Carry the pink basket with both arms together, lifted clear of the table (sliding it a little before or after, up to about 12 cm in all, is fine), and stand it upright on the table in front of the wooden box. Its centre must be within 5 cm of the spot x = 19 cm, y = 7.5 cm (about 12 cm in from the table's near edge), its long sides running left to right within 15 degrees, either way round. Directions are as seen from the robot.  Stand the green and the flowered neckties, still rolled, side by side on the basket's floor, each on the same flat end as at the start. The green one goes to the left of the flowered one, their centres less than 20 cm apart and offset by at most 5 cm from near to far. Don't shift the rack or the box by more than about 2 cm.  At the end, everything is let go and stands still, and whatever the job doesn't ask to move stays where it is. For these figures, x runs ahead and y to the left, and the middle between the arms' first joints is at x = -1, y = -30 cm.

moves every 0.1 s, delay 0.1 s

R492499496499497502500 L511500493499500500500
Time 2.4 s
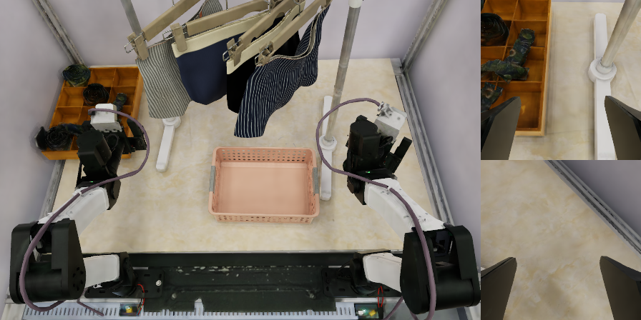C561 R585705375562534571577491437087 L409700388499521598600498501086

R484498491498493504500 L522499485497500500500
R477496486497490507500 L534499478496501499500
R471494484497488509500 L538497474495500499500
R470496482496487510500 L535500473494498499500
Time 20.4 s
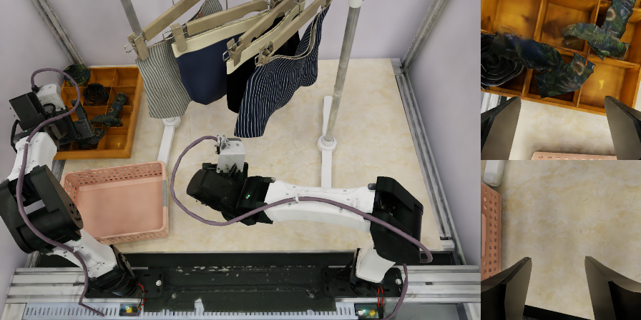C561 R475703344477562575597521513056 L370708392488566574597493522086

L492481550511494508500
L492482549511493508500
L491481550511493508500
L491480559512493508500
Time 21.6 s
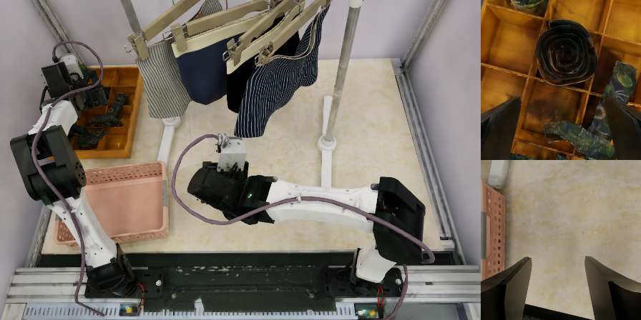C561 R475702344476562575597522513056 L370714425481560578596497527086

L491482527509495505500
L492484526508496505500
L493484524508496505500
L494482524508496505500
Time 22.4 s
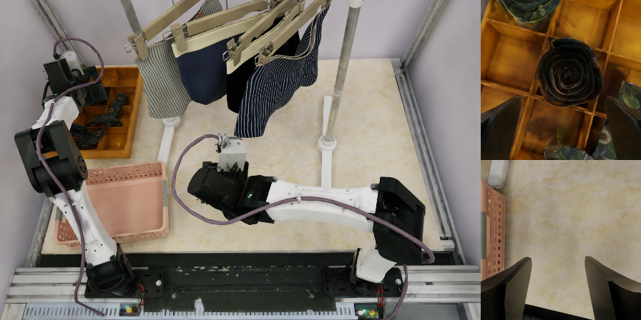C561 R475702344476562575597522513056 L367716431479559578596497527086

L497480516507497504500
L497479515507497504500
L497480513507497504500
L498481513507497504500
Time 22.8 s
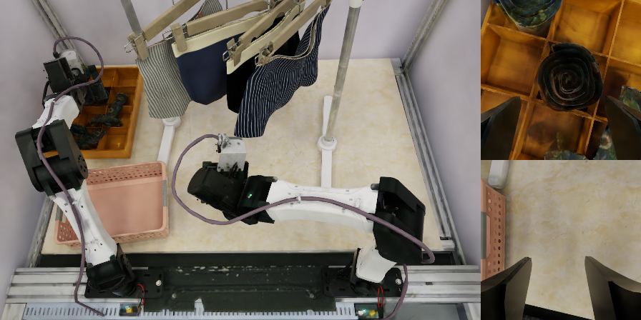C561 R475702344476562575597522513056 L367716432479558578596497528086

L498483512506497504500
L498486510505497503500
L497491506504498502500
L497497502
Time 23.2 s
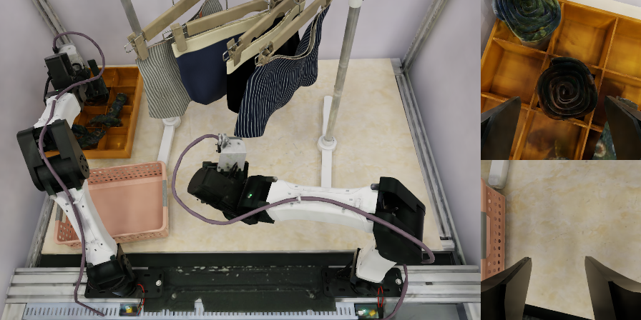C561 R475702344476562575597522513056 L367712436476554581596499529086

L497502499
L499504498
L499505497
L500505497
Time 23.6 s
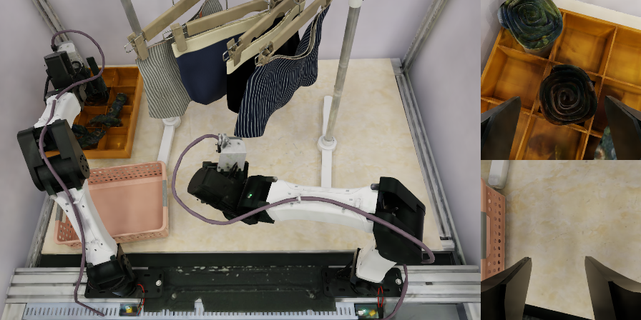C561 R475702344476562575597522513056 L366710436475552582595499530086

L500505497
L500505497
L500505497
L500505497
L500505497
L502515501497501499500
L503521505496501499500
L503525508495501499500
L501516508497501499500
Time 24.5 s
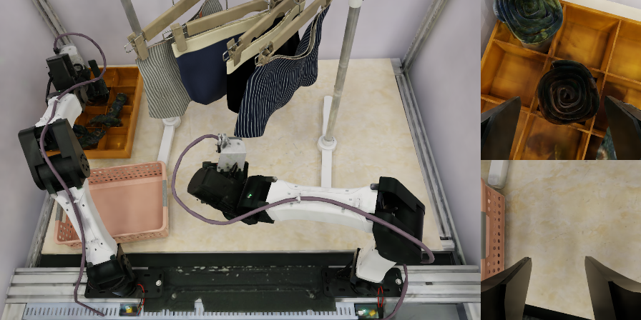C561 R475702344476562575597522513056 L367716436475555580595499530086

L501505509499501500500
L502495509
L502493510501501500500
L502496509
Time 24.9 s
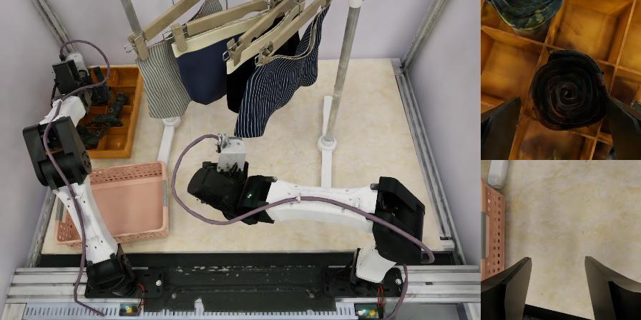C561 R475702344476562575597522513056 L366723436476558577595499530086

L502499509500501500500
L503500507
L503499507499501500500
L503497507
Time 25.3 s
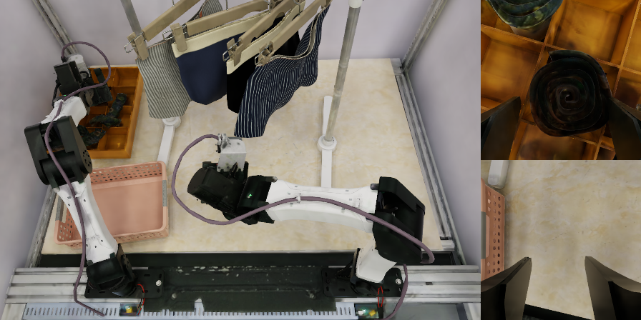C561 R475702344476562575597522513056 L366725437476559577595500531086

L503497506
L504496504
L505495504
L505495504
L505495504
L505495504
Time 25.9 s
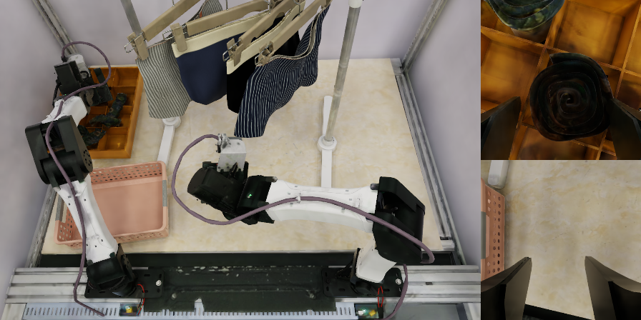C561 R475702344476562575597522513056 L366726438475559577595500531086

L505495504
L504495503
L503497502
L501499501
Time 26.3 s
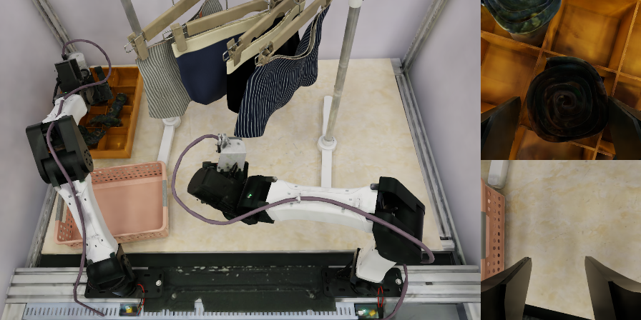C561 R475702344476562575597522513056 L366725439476559577595500530086

L501500500
hold
L500500500500501500460
L500500500500501500460
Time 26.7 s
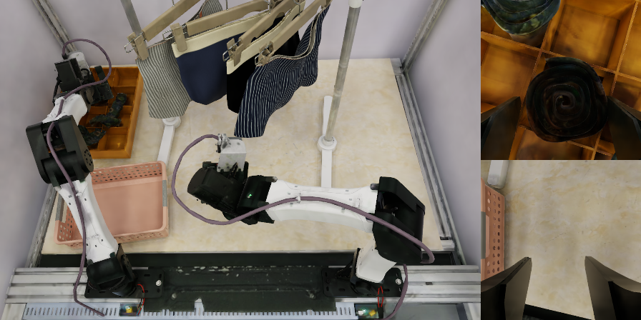C561 R475702344476562575597522513056 L366724439476560577595500530081

L501500500500500500460
L500500500500500500460
L500500500500500500460
L500500500500500500460
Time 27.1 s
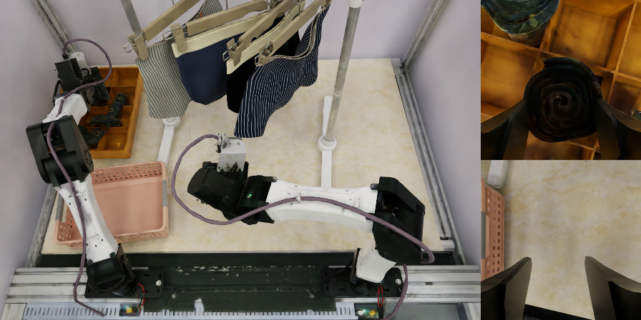C561 R475702344476562575597522513056 L367724439476560577595500530061

L500488500502500500490
L500477501504500501490
L500465501506500502490
L500453502508500502490
L500434500512500503490
L500415499515500504490
L500420500515500504490
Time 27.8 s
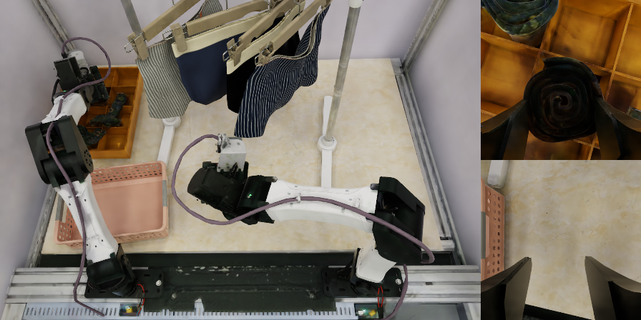C561 R475702344476562575597522513056 L367721438476559578596500530061

L503418491515501505490
L506424481513502504490
L512442468509504503490
L516455459507506503490
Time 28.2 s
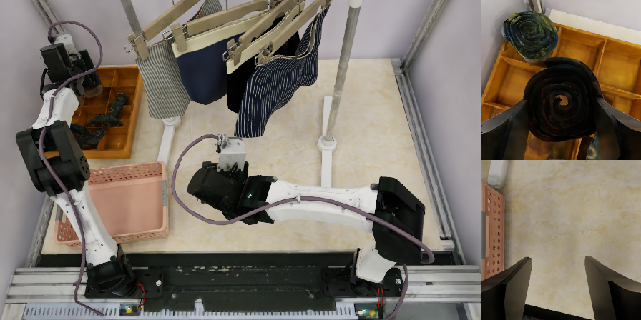C561 R475702344476562575597522513056 L368701437476549584596499528061

L517468455505507503490
L511478468504506503490
L510482469504506503490
L510483467504506503490
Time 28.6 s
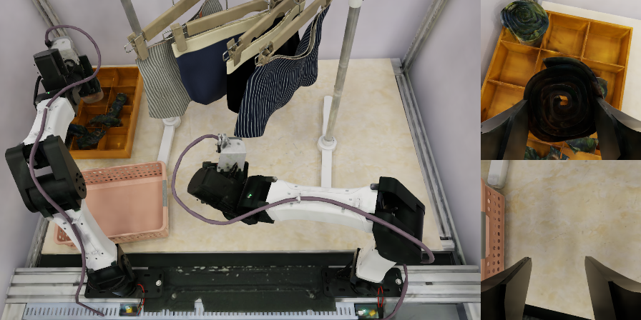C561 R475702344476562575597522513056 L375694425481548586598499522061

L513487457503507502490
L509482467504505502490
L510479468505506503490
L511483466504507503490
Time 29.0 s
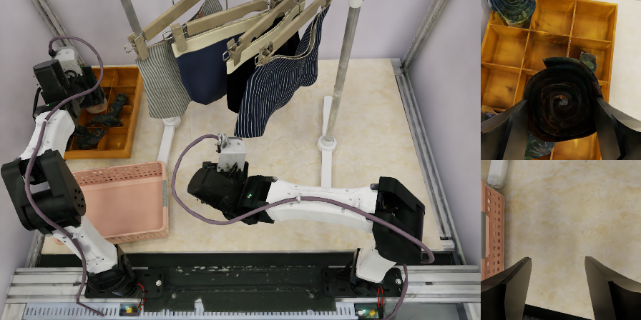C561 R475702344476562575597522513056 L380693415487549586599499516061

L514493456501508502490
L510492465502506502490
L510492464501506502490
L512495462500507502490
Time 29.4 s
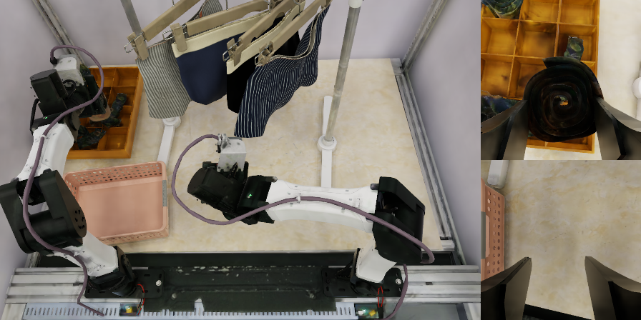C561 R475702344476562575597522513056 L385691405493548587600499508061

L515502454498508501490
L511501462498506501490
L512501462499507501490
L514503461498507501490
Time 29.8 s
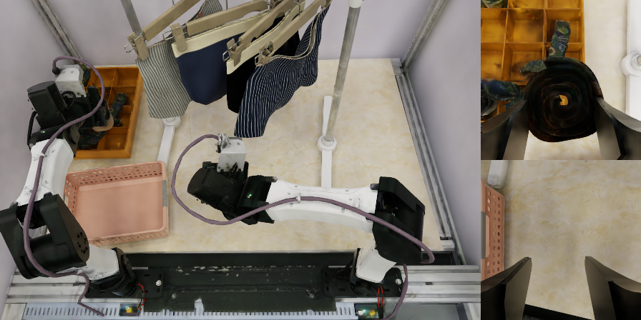C561 R475702344476562575597522513056 L390689395499549587600500501061

L518508453496509501490
L514506462497507501490
L515505463498507501490
L516509461497508500490
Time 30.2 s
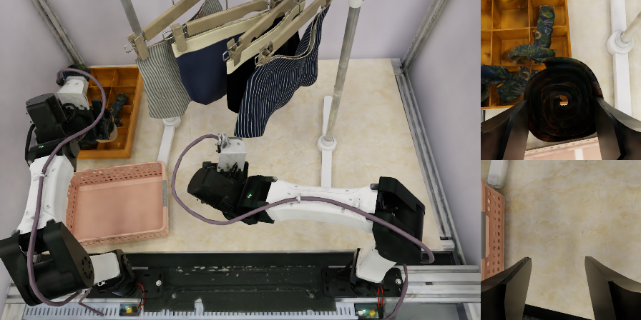C561 R475702344476562575597522513056 L395688385505550587600501494061

L520514454495509500490
L516511463496508500490
L517510463496508500490
L519512462495509500490
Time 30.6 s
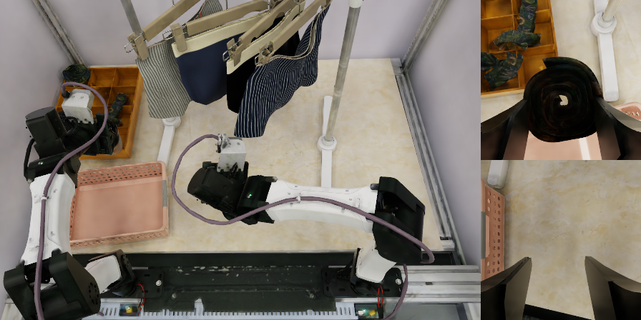C561 R475702344476562575597522513056 L401688375512551585599501486061

L522516455494510500490
L518514463495508500490
L520515462495509499490
L521517461494509499490
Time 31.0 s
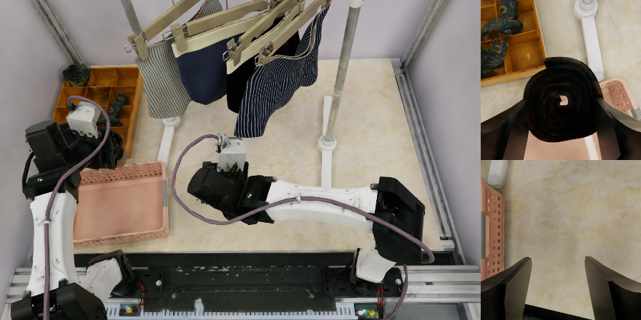C561 R475702344476562575597522513056 L406688365518553583598502478061

L525520455493511499490
L520517463494509499490
L519525466494509499490
L519536468493509499490
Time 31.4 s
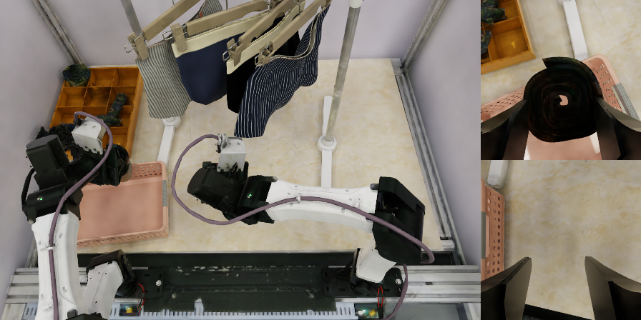C561 R475702344476562575597522513056 L412688354524554581595503470061

L519542467493508498490
L516547474494507498490
L512549483496505499490
L508547490497504499490
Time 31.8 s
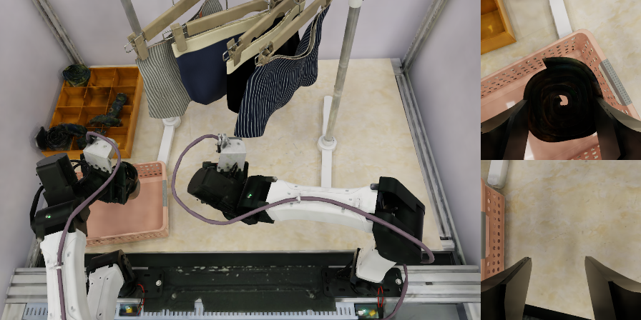C561 R475702344476562575597522513056 L416700346528558576594500465061

L505545496500503500490
L500536502504502501490
L499532505505502501490
L499526505505501501490
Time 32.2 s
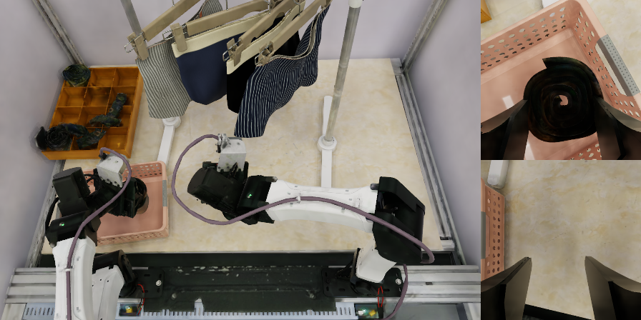C561 R475702344476562575597522513056 L417714343530562573593497464061

L499520506505501501490
L499516505505501501490
L499515505505501501490
L499514503504501501490
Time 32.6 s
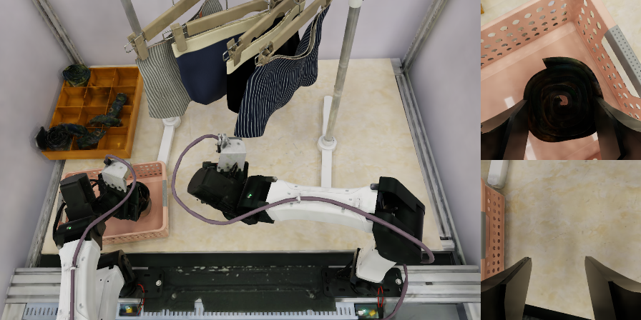C561 R475702344476562575597522513056 L417719344530561573593498463061

L500514503503501500490
L500513502503501500490
L500513502503501500490
L500515501
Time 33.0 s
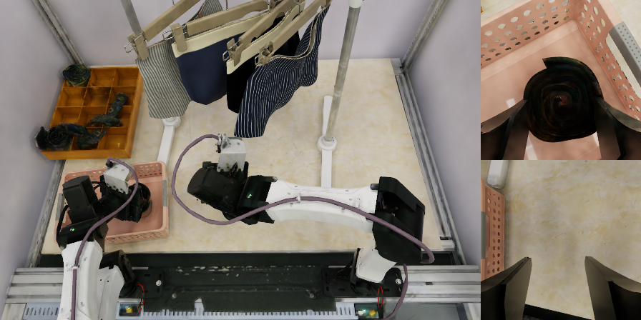C561 R475702344476562575597522513056 L417722344530560574593499463061

L500512501
L500509501
L500507501
L501507500
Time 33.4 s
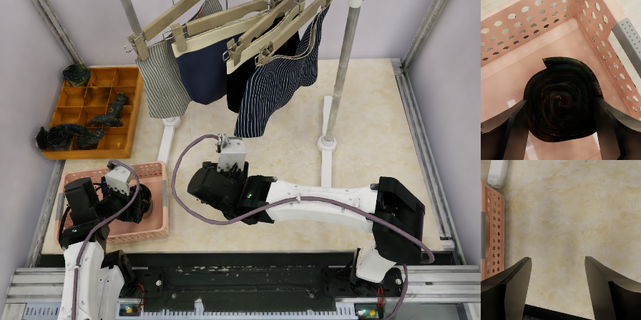C561 R475702344476562575597522513056 L417724345530559575593499463061

L501506499
L500503500
hold
hold
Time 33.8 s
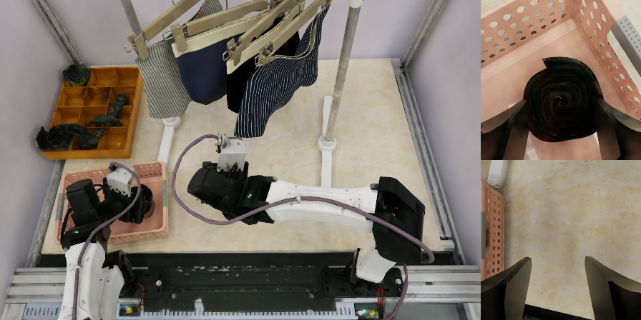C561 R475702344476562575597522513056 L418725345532558575592500461061

L499502499
L499501499
L500501499
L500501499
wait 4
L500501499499499500527
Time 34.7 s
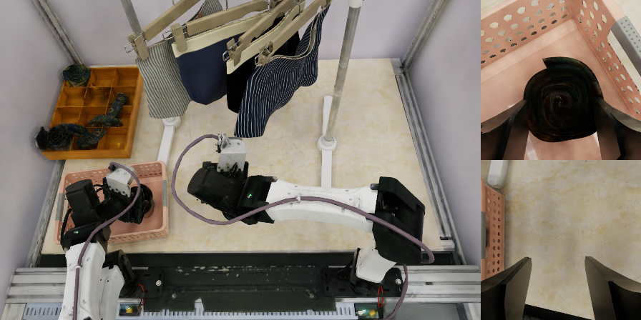C561 R475702344476562575597522513056 L418725345532558575592499461061

L499501499499499500527
L499501499499499500525
L499501499
hold
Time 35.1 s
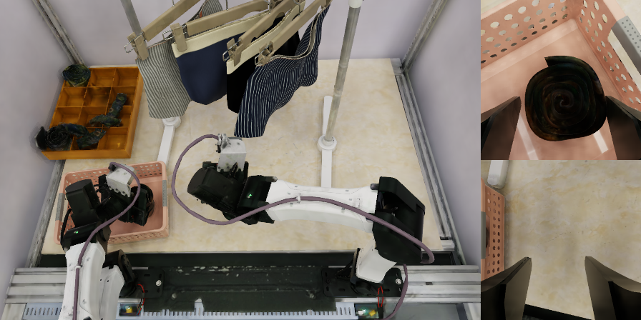C561 R475702344476562575597522513056 L417725345531558575592500462086

hold
hold
L500488499
L500475500
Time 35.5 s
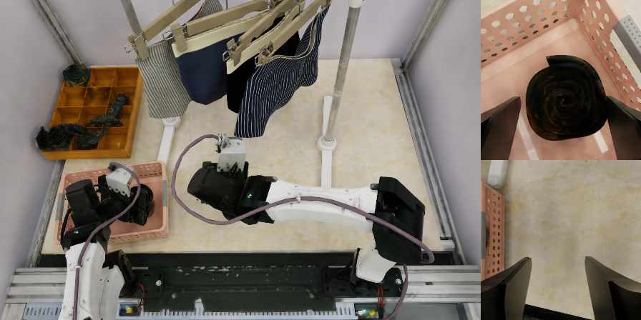C561 R475702344476562575597522513056 L417725345531559575593499462086

L500452502
L499429508503500501500
L490428521505496501500
L482441530504491500500
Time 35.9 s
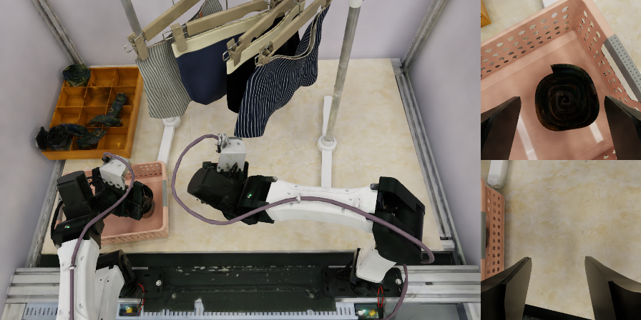C561 R475702344476562575597522513056 L416708347530556577593502463086

L477469536502487499500
L474483539503486499500
L470484545508485501500
L475477539511488503500
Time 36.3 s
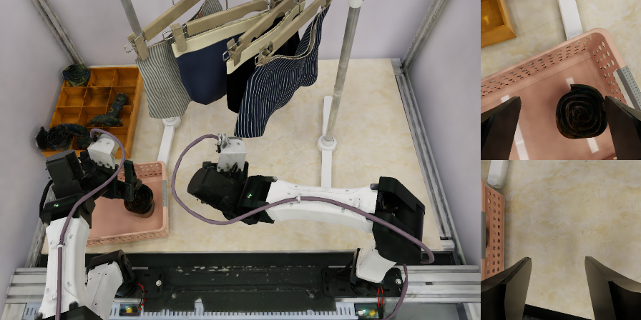C561 R475702344476562575597522513056 L411707355523561576596496473086

L473472544514488504500
L471468547516487504500
L468467554517486504500
L473468546515488504500
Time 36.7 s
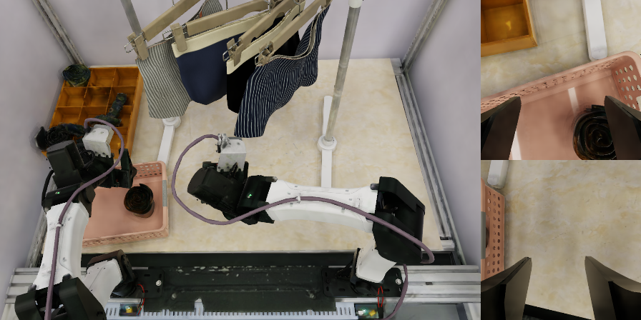C561 R475702344476562575597522513056 L405707364514559580599498484086

L472469546515488504500
L471467547516487504500
L467465554517486505500
L473467546515489504500
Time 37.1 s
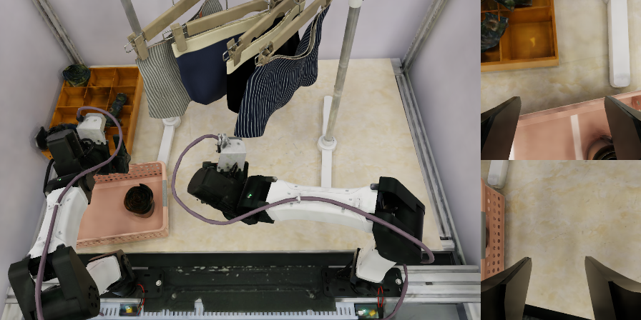C561 R475702344476562575597522513056 L399708374504556582600499495086

L473468545515489504500
L472466547516489504500
L468467553516487505500
L474469545514490504500
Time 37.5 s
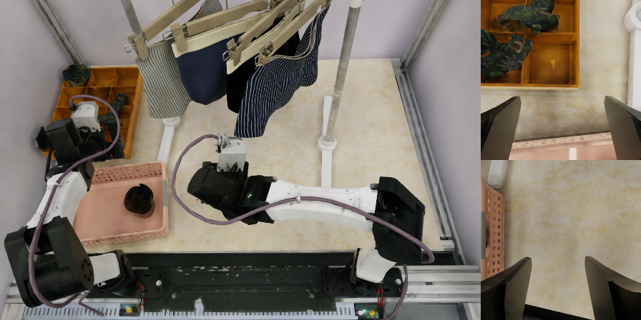C561 R475702344476562575597522513056 L392708384496553585600500505086

L474469544514490504500
L472468546515489504500
L468469553515488505500
L474471543514490504500
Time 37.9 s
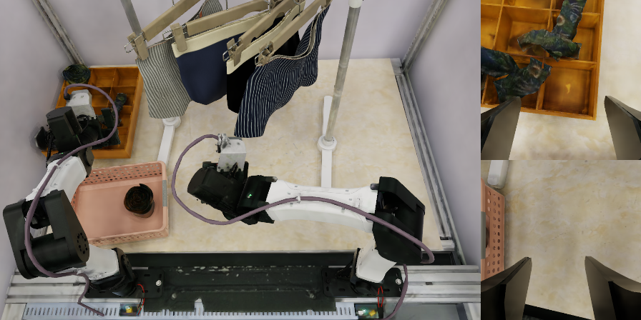C561 R475702344476562575597522513056 L387708392488550586599501513086

L474471542513490504500
L473470544514490504500
L469470552514490504500
L474472542513492504500
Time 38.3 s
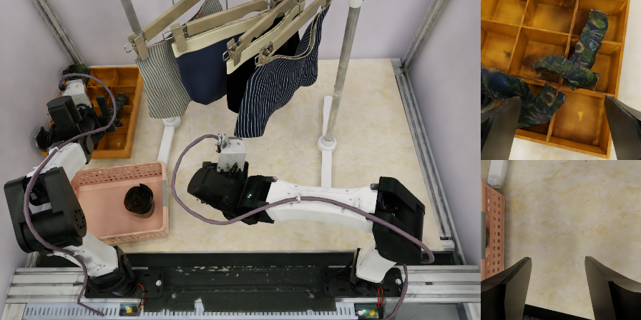C561 R475702344476562575597522513056 L380708402480547586598501522086

L474474540512492504500
L474473542513491504500
L469473550513490504500
L475475541512492504500
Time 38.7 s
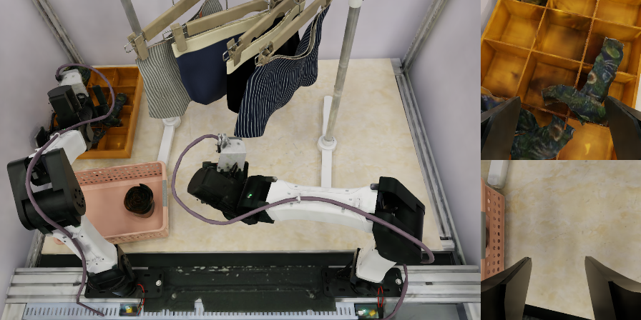C561 R475702344476562575597522513056 L375709413474544586596501529086

L475476539512492504500
L474474540512491504500
L469474548513490504500
L474474539512492503500
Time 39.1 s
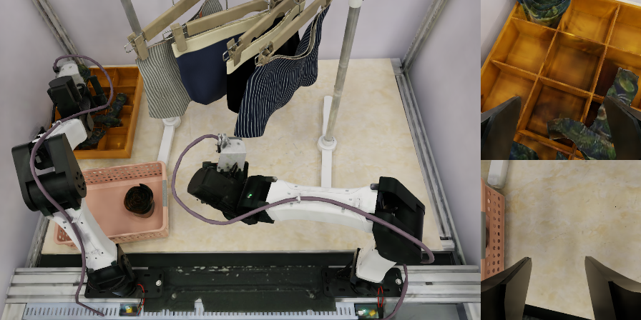C561 R475702344476562575597522513056 L368710425467541585593501536086

L474477537511491503500
L473477538511491503500
L467476546511490503500
L474479535509492503500
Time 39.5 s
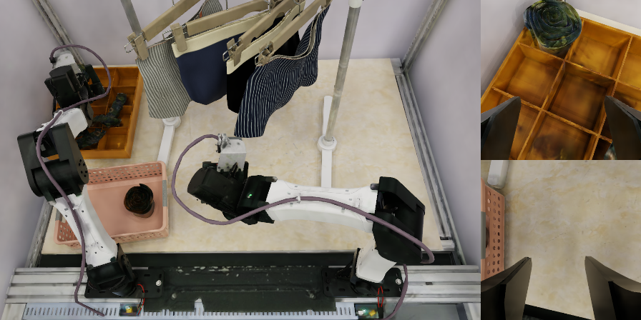C561 R475702344476562575597522513056 L362710436461536585591500542086

L474485531507492502500
L474489528506492502500
L472488532506492502500
L473491528505493502500
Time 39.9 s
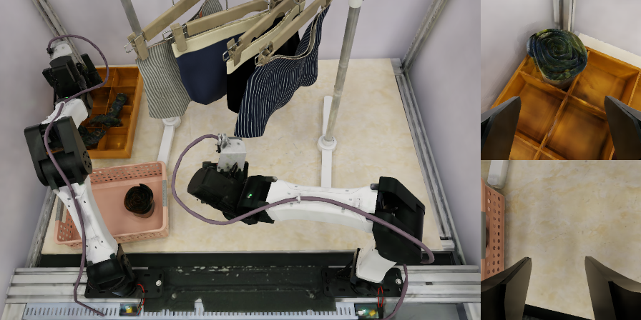C561 R475702344476562575597522513056 L357710444457533584589499546086

L479490517504494501500
L482489514504495501500
L484488512504496501500
L484487514505497502500
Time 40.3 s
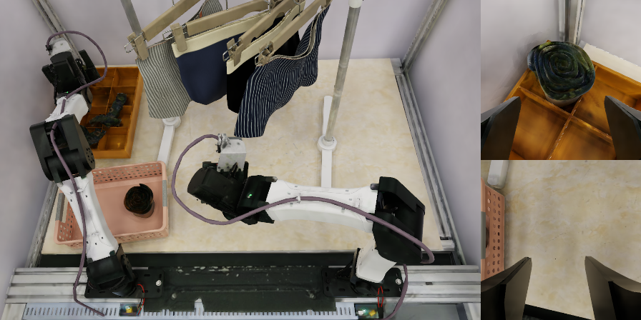C561 R475702344476562575597522513056 L353713450454533582587499549086

L485488512504498502500
L486489510504498502500
L486488510504498502500
L487486511504498502500
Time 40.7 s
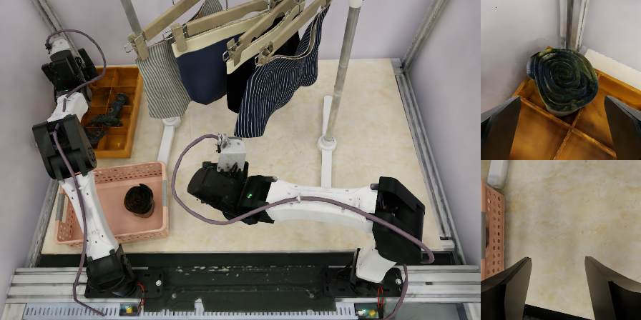C561 R475702344476562575597522513056 L351715453453533582587499550086

L487486511504498502500
L489485509504498502500
L490485506504498502500
L491484504504498502500
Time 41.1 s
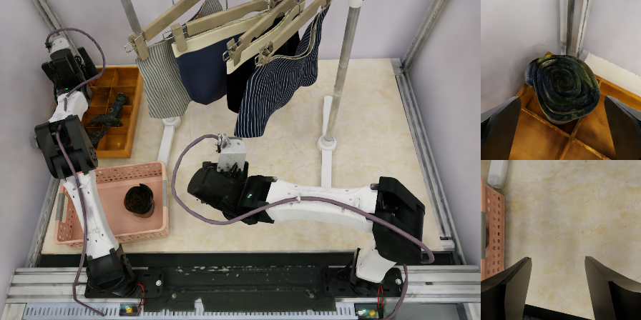C561 R475702344476562575597522513056 L350716455453533582587499550086

L491482503504498502500
L491481504504498502500
L491481504505498502500
L492482503504498502500
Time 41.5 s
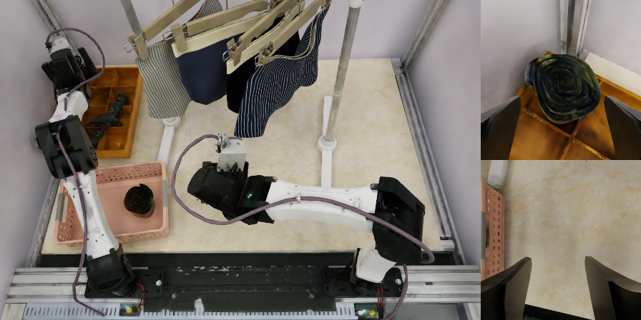C561 R475702344476562575597522513056 L350715456453532582586499550086

L494490501503499501500
L497494501
L499495501
L501496502
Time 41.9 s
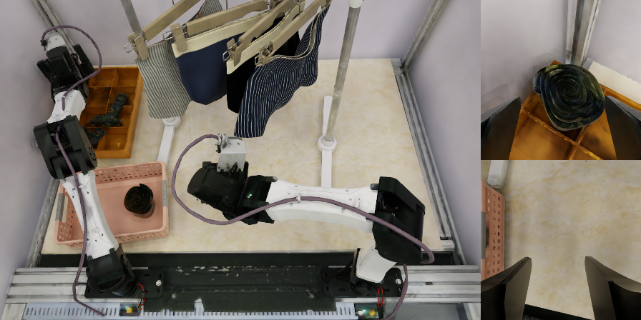C561 R475702344476562575597522513056 L348713456451530582586499552086

L501496502
L501496502
L501496502
L501496502
L501497501
L501498501
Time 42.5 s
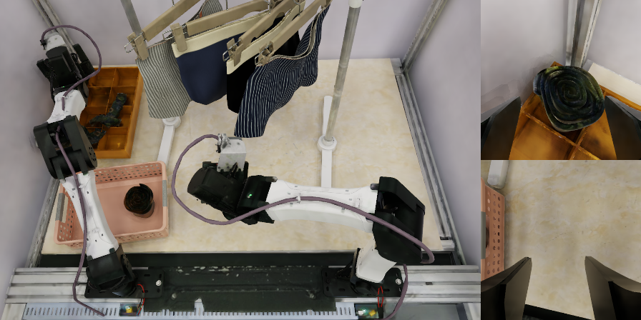C561 R475702344476562575597522513056 L348712456451530582586499552086

hold
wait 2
L500510504
L499517508
L498523510499500501500
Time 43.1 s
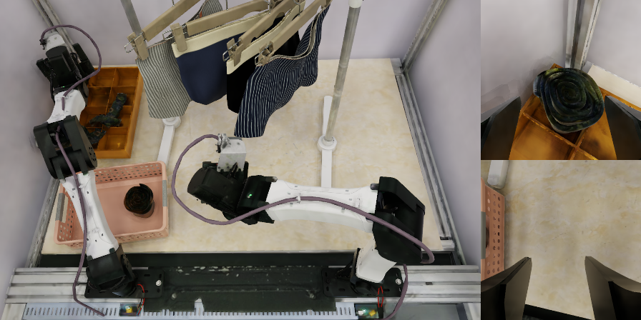C561 R475702344476562575597522513056 L347712457451528582586498552086

L499524507
L500525503496500500500
L500520501497500500500
L500515502497500500500
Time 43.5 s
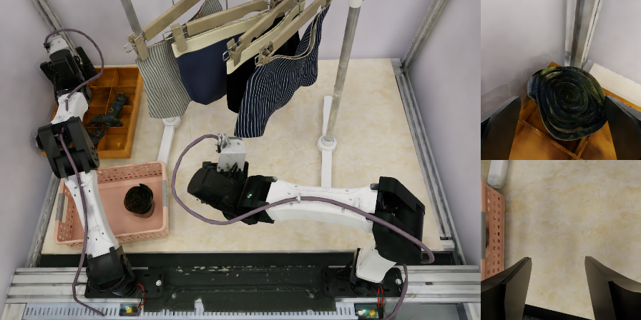C561 R475702344476562575597522513056 L347718459451529582586498552086

L501515502
L501517501497500500500
L501520500496500499500
L501521499496500499500
